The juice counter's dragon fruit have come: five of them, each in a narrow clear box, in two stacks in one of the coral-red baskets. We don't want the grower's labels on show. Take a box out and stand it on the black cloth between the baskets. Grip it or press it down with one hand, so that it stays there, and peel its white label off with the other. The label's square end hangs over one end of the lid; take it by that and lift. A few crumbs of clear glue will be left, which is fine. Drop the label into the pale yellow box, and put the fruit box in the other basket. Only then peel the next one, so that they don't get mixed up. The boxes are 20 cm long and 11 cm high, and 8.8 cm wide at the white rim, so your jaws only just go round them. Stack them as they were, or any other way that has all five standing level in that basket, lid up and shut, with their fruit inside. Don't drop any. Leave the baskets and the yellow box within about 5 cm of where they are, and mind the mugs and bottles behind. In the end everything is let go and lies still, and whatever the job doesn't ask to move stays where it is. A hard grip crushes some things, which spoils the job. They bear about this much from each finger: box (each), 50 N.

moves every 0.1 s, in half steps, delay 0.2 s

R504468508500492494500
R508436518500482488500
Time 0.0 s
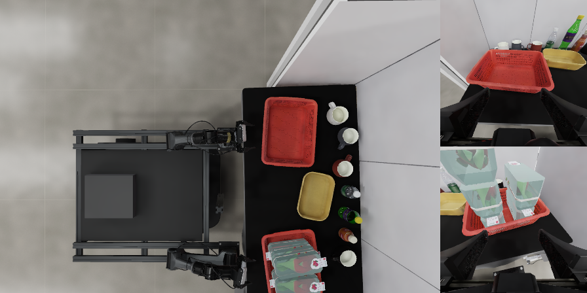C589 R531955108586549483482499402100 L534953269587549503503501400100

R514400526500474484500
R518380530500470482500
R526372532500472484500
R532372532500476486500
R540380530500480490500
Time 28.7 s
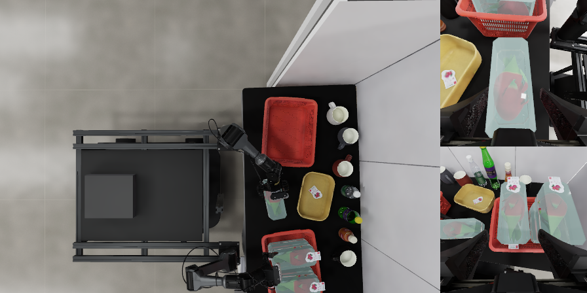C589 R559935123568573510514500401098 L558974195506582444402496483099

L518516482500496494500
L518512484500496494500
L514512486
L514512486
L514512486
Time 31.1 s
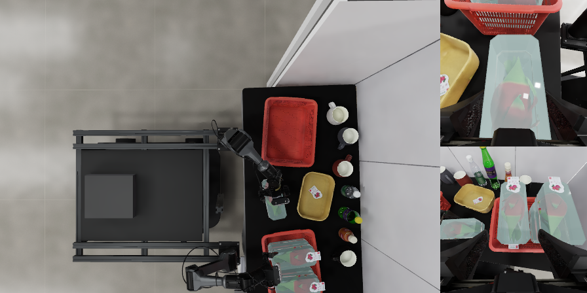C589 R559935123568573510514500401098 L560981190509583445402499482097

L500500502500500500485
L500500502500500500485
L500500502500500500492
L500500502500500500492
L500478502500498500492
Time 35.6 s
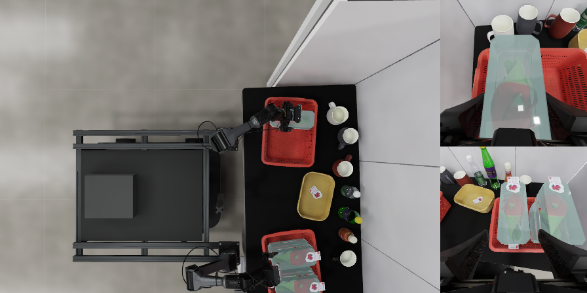C589 R559935123568573510514500401098 L581963290552585493491498400085

L510534506502496492490
L510528506502496494490
L508526506
L508522504
L508510504
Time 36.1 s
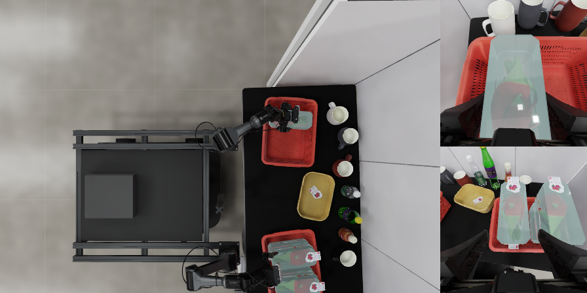C589 R559935123568573510514500401098 L582973290553584494492499400085

L508508502
L506508502
L506512502
L506514502
L506512502
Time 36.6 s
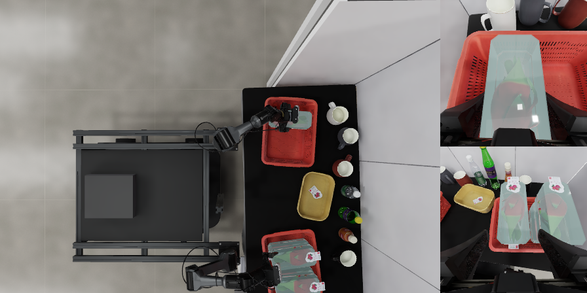C589 R559935123568573510514500401098 L582977291554584495492499400085

L506506502
L506500502
L506498502
L506496502
L504498502
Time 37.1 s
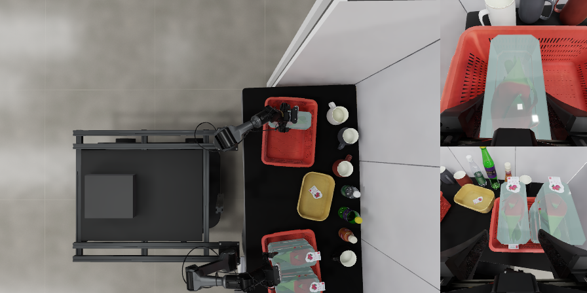C589 R559935123568573510514500401098 L582980291554584495492499400085

L504498502
hold
hold
hold
hold
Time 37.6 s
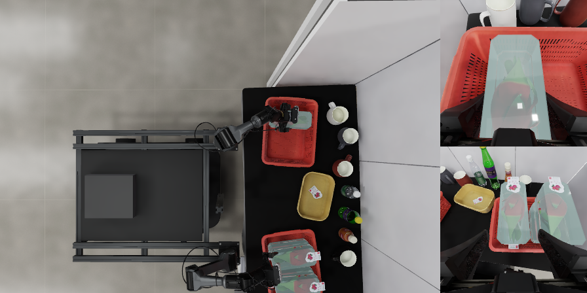C589 R559935123568573510514500401098 L582979291555583495493499400085

L500500500500500500515
L500498500500500500515
L500500500498500500510
hold
L496502498
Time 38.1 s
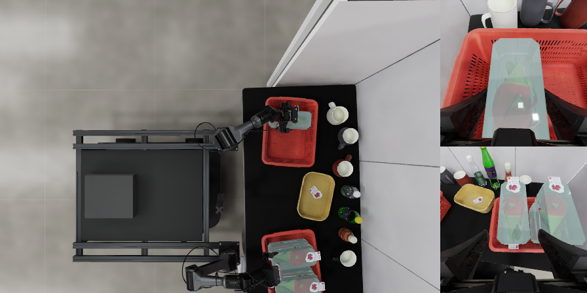C589 R559935123568573510514500401098 L583979291556583495493499400099

L496502498
R518504502500500504500 L486486500500502500500
R536506504498500510500 L476472502498502498500
R552514506498500512500 L464452502498502496500
R564524506498502516500 L458440500500502494500
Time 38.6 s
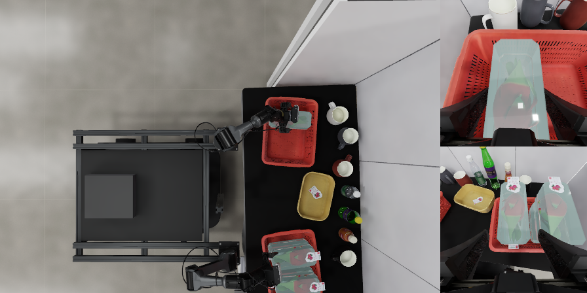C589 R560935123567573510514500401098 L582978292556582495493499400099

R566536508498502514500 L450444498
R564538510498502512500 L444454498498500498500
R544526508498500508500 L458474500
R534526506 L460482498498502496500
R528530504 L462484498498502494500
